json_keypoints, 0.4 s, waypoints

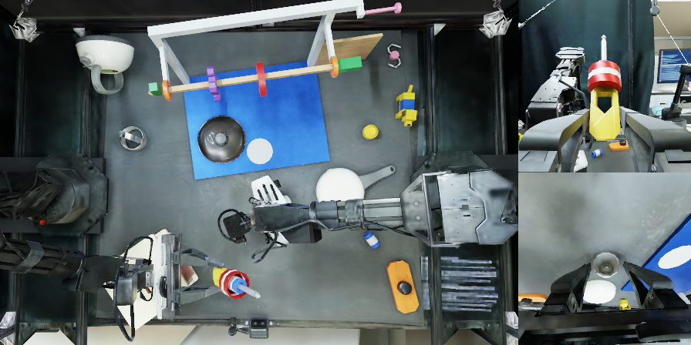R -22 -61 22, 7 -18 -98, 93 37 -1, 62. L -146 69 244, 0 -94 34, -100 0 -1, 32. Camera 3 -10 870, 6 1 -100, 0 -100 -1
{"right": {"points": [-30.1, -38.8, 140.1, -60.1, -75.8, 22.6, 16.0, -45.2, 22.1]}, "left": {"points": [-145.5, 182.1, 203.1, -171.4, 69.4, 244.2, -119.7, 69.5, 244.6]}}

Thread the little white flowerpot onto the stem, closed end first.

{"right": {"points": [-33.5, -39.6, 138.2, -47.6, -71.8, 20.9, -2.3, -52.9, 20.5]}, "left": {"points": [-145.6, 182.1, 203.1, -165.6, 69.4, 244.2, -125.6, 69.5, 244.6]}}
